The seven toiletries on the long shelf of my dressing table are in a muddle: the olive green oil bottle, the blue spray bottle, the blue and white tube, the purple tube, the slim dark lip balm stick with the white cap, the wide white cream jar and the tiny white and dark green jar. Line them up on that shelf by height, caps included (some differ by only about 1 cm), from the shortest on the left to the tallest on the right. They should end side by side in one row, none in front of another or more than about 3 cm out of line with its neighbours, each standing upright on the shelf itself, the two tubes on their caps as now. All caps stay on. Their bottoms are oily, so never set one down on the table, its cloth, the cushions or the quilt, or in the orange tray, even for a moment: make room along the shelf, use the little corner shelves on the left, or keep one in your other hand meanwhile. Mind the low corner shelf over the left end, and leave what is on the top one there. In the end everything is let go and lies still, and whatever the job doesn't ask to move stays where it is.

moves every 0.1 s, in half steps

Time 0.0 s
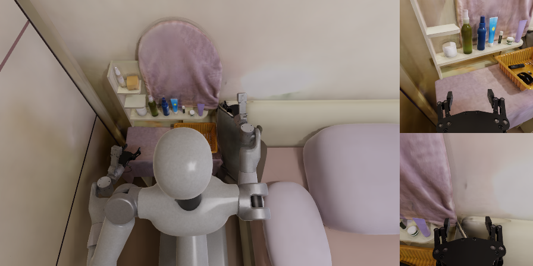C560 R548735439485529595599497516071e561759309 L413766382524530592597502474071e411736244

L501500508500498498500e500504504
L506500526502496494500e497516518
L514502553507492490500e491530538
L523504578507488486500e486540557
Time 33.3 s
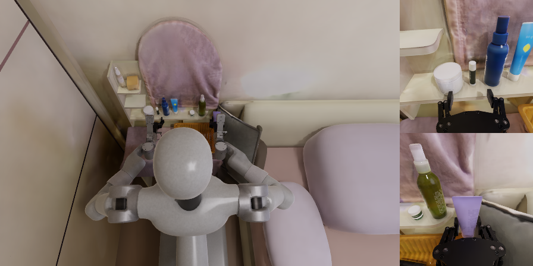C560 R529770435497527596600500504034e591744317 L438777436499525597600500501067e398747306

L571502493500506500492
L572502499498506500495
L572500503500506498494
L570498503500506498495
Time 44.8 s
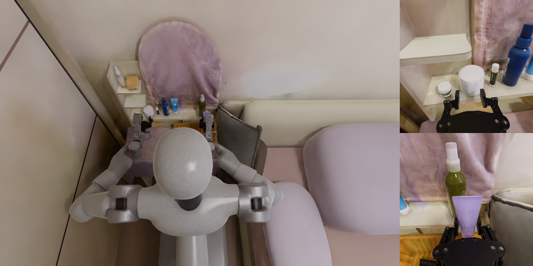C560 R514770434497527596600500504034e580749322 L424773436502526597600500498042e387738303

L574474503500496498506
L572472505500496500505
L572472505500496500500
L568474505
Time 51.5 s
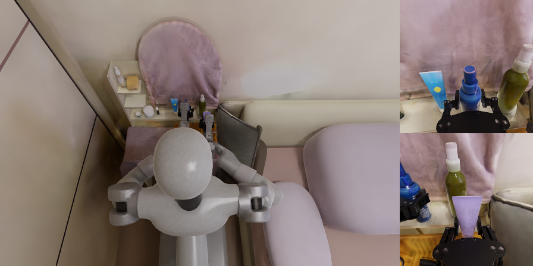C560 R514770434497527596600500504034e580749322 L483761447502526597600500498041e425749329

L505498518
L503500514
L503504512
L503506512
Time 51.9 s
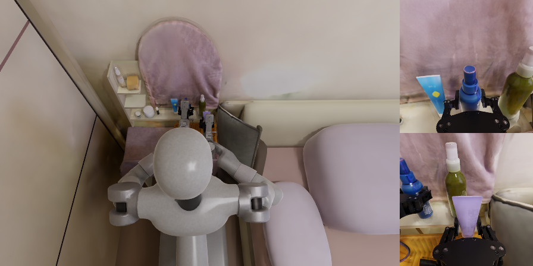C560 R514770434497527596600500504034e580749322 L483761450502526597600500498041e426748330

L503508508
L504510506
L504508502
L506504500
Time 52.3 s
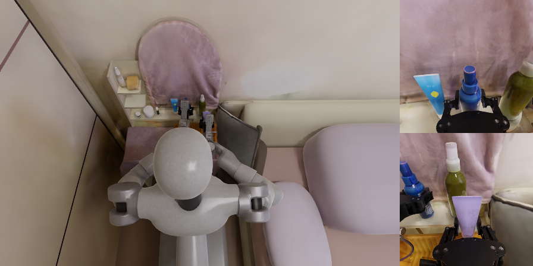C560 R514770434497527596600500504034e580749322 L483763451502526597600500498041e426748331

L506502500
L506502500
L504500500500502500516
L504500500500502500516
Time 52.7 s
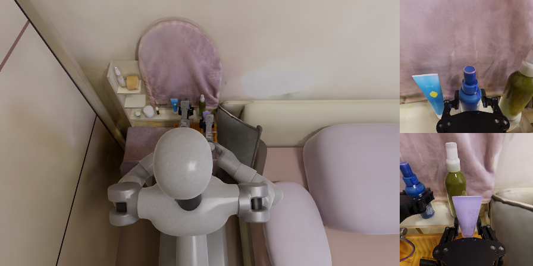C560 R514770434497527596600500504034e580749322 L484763451502526597600500498047e427748331

L504500498500502500513
hold
hold
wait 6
L499500484
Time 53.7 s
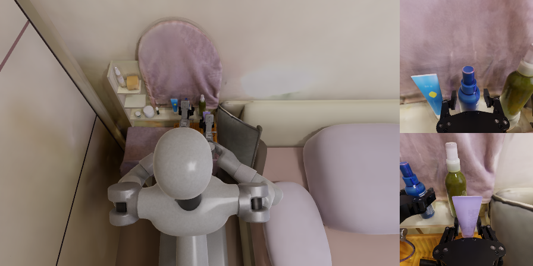C560 R514770434497527596600500504034e580749322 L484763451503526597600500497055e426749330

L496500466
L481500451
L468500444
R482500501 L451500451500496500500
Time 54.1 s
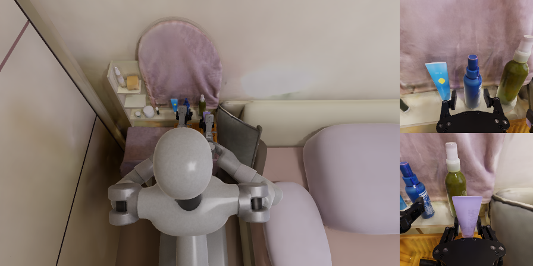C560 R513770434497527596600499504034e579749322 L480763441503526597600500497055e419750324

R466500502500496500490 L441498458
R442500502500492500490 L434496467500496500506
R433500506502490500490 L430496473500496500506
R425500505500490500490 L427494479500496500506
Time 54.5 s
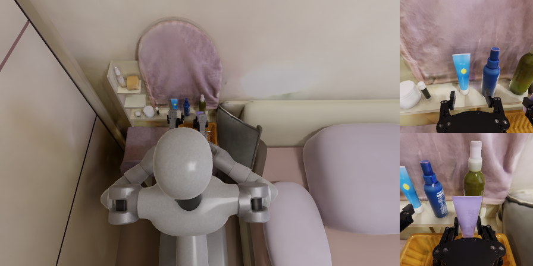C560 R503771435492527596600499509034e574750325 L467762434501526597600500499060e409750316

R427500505500492500490 L427494481
R423498505500490500490 L427494481
R423500505500490500490 L429494481500496500500
R425498505502490500490 L429494483500494500505
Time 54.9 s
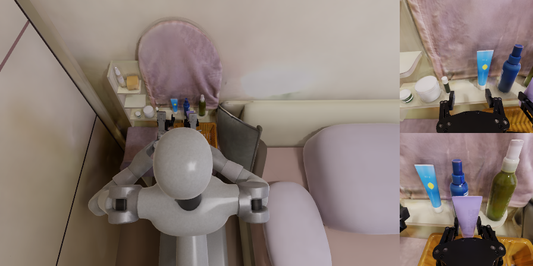C560 R488771436486527595599499515034e565751329 L453761431499526596600500501063e399746309

R426498503500490502490 L429494483502496500505
R426498503500492502490 L427494483502498500506
R425498505500492500490 L427494481500496500500
R423498505500490500490 L427492481
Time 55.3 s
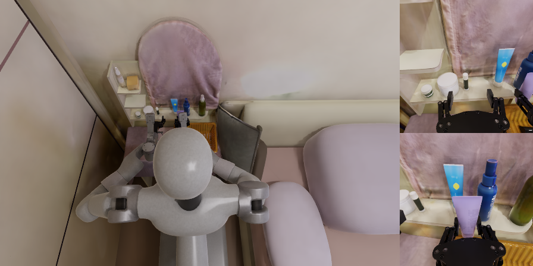C560 R474771437480527594598499521034e556750333 L439760427498526597600499503069e390741303

R425498505502490500490 L429494481
R425498507502490500490 L455496491
R425498509500490500490 L484498497
R432496521500492502490e454474535
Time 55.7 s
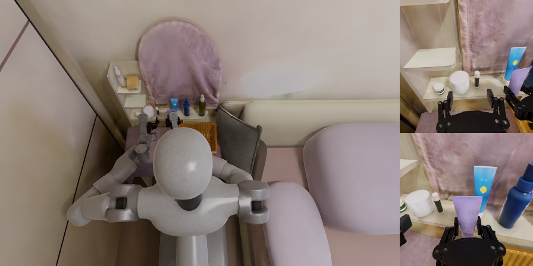C560 R459772438474527593596500527034e546748336 L432760425497526596600500503069e385737299

R442496530500494502490e455468537
R466490528
R480492529
R486498531
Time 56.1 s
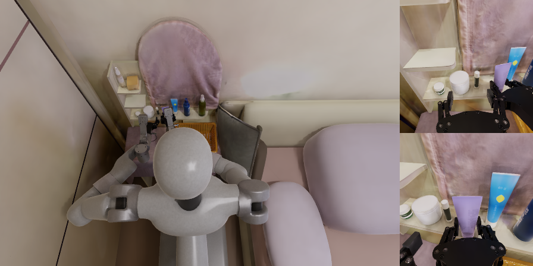C560 R453772444472527592596499529034e540743341 L432760425497526597600500503069e385737299

R490498533
R490496527e484476523
R495496520e493478522
R497496518
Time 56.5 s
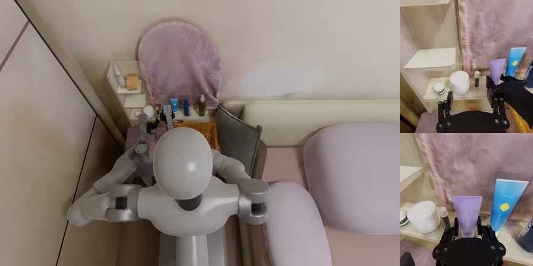C560 R452772449472527592596500529034e537740345 L432760425497526597600500503069e385737299

R495502514
R495506512
R495508508
R498510506
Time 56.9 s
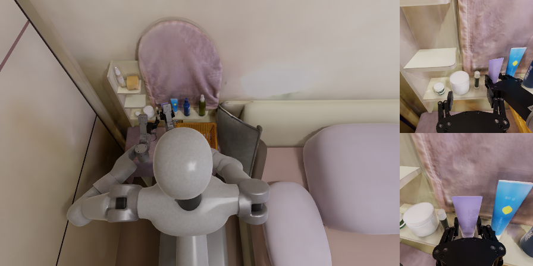C560 R451773451472527592596500529034e535738345 L432760425497526597600500503069e385737299

R498508502e499490510
R498504500e501490510
hold
R504502502
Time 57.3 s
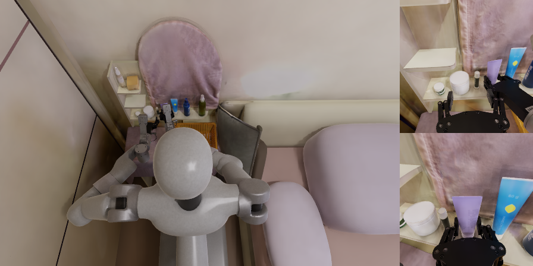C560 R450774451472527592596500529034e534737346 L432760425497526597600500503069e385737299

R502502502500500500514
R502500502500500500513
R500500500500500500510
hold
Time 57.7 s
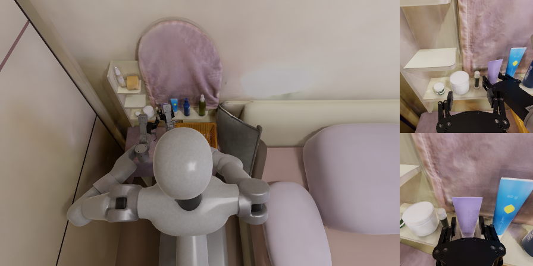C560 R451774451472527592596500529045e535737346 L432760425497526597600499503069e385737299

hold
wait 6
R505500488
R507498478
R512500467
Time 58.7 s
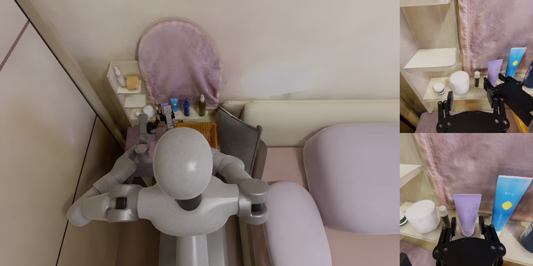C560 R451773448472527592596500529045e537739346 L432760425497526597600499503069e385737299

R513500461
R515500457
R515500455
R517486449500500498513e544506499
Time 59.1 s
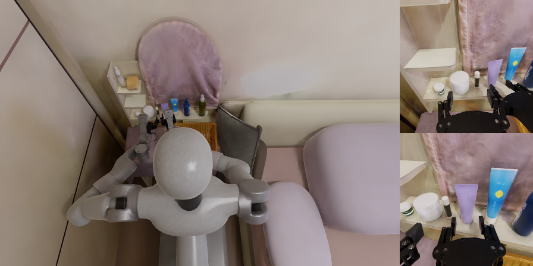C560 R454772439473527592596500529047e544742344 L432760425497526597600499503069e385737299

R518474445500500498513e548502501
R515460451502498500521
R515460453502498500514
R510480471500498500509
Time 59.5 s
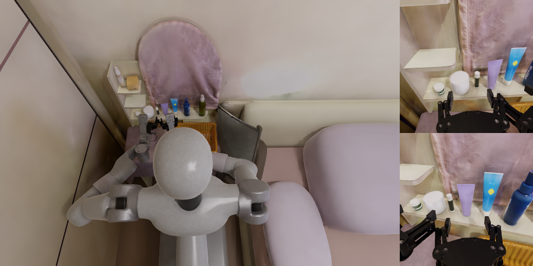C560 R457765430472526592596500529069e552742343 L432760425497526597600499503069e385737299

R503496490
hold
hold
hold
R515500493
